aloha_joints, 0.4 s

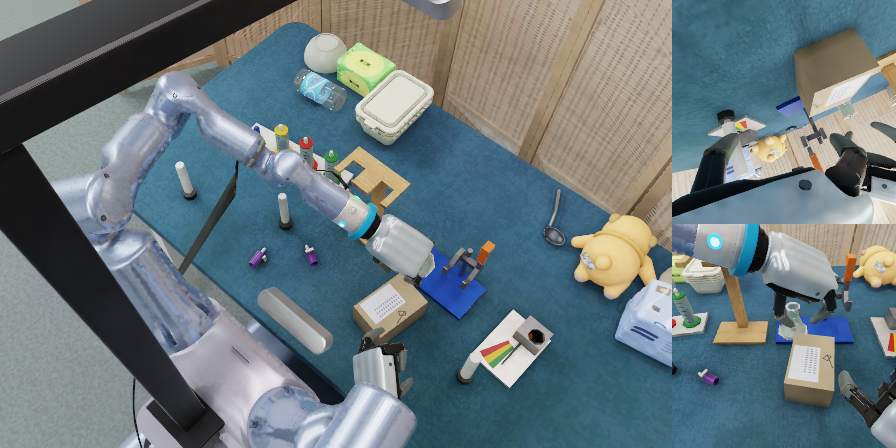R joints 10 -104 -11 -71 -122 88 -78, 233 -135 103, 82 -1 -57, 27 89 37, 92, tips 5 47 132, 6 155 140, -7 87 84, -25 86 81, -44 91 80. L joints -59 -88 -35 -88 30 -3 94, 356 -37 122, 3 1 -100, 22 -97 -1, 28, tips -1 68 136, 1 120 143, 11 83 87, 29 84 82, 48 90 80. Camera -112 -302 1196, 38 34 -86, 67 -74 0
[-1.034, -1.543, -0.619, -1.535, 0.528, -0.052, 1.634, 0.29, -0.001, 0.068, 0.136, 0.001, 0.120, 0.143, 0.011, 0.083, 0.087, 0.029, 0.084, 0.082, 0.048, 0.090, 0.080, 0.170, -1.823, -0.198, -1.245, -2.132, 1.539, -1.360, 0.93, 0.005, 0.047, 0.132, 0.006, 0.155, 0.140, -0.007, 0.087, 0.084, -0.025, 0.086, 0.081, -0.044, 0.091, 0.080]

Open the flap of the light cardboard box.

[-0.998, -1.595, -0.713, -1.444, 0.589, -0.313, 1.734, 0.37, -0.001, 0.069, 0.136, 0.001, 0.120, 0.143, 0.011, 0.083, 0.087, 0.029, 0.084, 0.082, 0.048, 0.090, 0.080, 0.184, -1.917, -0.163, -1.195, -2.184, 1.402, -1.508, 0.99, 0.005, 0.048, 0.132, 0.006, 0.155, 0.140, -0.007, 0.087, 0.084, -0.025, 0.086, 0.081, -0.044, 0.091, 0.080]
